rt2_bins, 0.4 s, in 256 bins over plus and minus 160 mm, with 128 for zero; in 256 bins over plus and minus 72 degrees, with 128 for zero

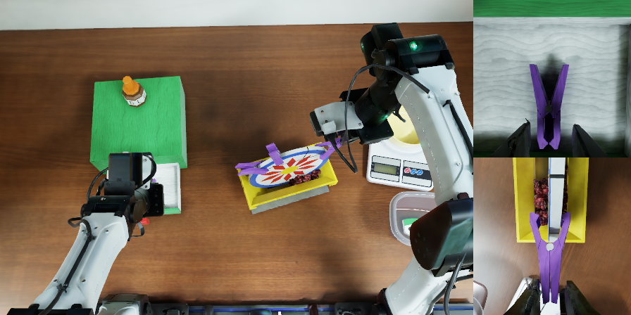R 336 -166 196, -7 23 -97, 96 27 -1, 12. L 260 250 53, 36 2 -93, 6 -100 0, 31. Camera 28 40 906, 35 1 -94, -1 -100 -1

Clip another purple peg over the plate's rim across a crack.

0 128 128 128 128 128 128 238 128 128 128 128 128 128 172
